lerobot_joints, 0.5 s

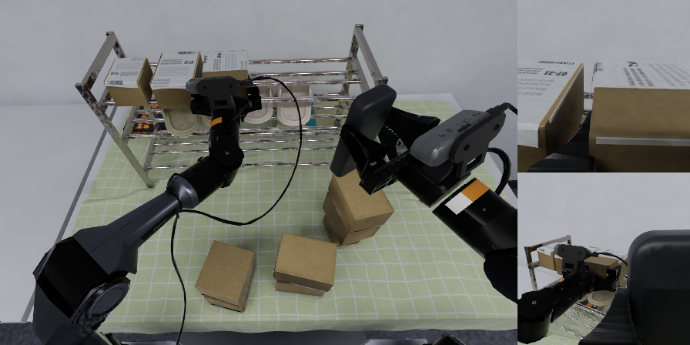R joints 32 51 -61 4 12 -3, 266 -132 479, 84 54 1, 54 -84 -1, 62. L joints -39 104 -87 -73 -42 68, 508 90 367, 100 4 0, 4 -100 2, 87. Camera -5 7 749, 58 3 -82, 0 -100 -3
{"right_j1.pos": 31.7, "right_j2.pos": 51.2, "right_j3.pos": -61.4, "right_j4.pos": 4.2, "right_j5.pos": 12.5, "right_j6.pos": -3.3, "right_grip.pos": 62, "left_j1.pos": -39.2, "left_j2.pos": 104.1, "left_j3.pos": -87.2, "left_j4.pos": -73.0, "left_j5.pos": -42.3, "left_j6.pos": 67.7, "left_grip.pos": 87}

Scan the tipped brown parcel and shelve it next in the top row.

{"right_j1.pos": 31.0, "right_j2.pos": 51.3, "right_j3.pos": -61.2, "right_j4.pos": 5.4, "right_j5.pos": 12.6, "right_j6.pos": -4.4, "right_grip.pos": 21, "left_j1.pos": -37.8, "left_j2.pos": 107.9, "left_j3.pos": -90.0, "left_j4.pos": -70.4, "left_j5.pos": -39.6, "left_j6.pos": 66.3, "left_grip.pos": 69}
